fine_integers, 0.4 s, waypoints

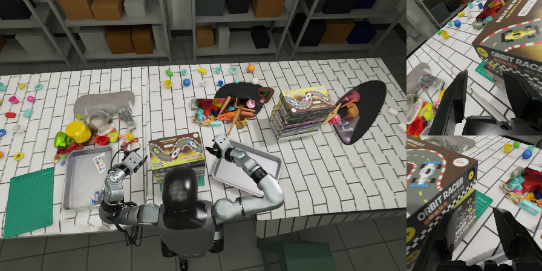R 304 -102 187, 61 67 -43, 73 -68 -2, 41. L 259 200 200, 81 -45 -39, -59 -70 -41, 42. Camera -146 -48 1065, 49 -2 -87, -3 -100 1
30374,-10236,18702,-21508,-9168,-13388,4148,25891,19968,20012,22960,-12084,17258,4180

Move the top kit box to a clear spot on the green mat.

30624,-10203,19204,-21324,-9218,-13682,4129,25841,20215,20255,23091,-11976,17343,4071
